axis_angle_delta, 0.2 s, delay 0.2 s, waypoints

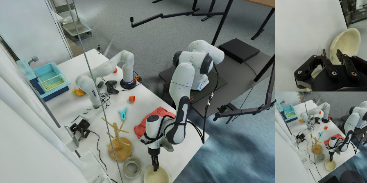R 686 366 34, 21 47 -86, 37 77 51, 39. Camera 912 525 1049, -35 -55 -76, -85 53 0

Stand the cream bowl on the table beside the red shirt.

position: 0.2 -0.1 -0.1; rotation: -0.85 -0.13 0.51 1.8; gripper: 3.9
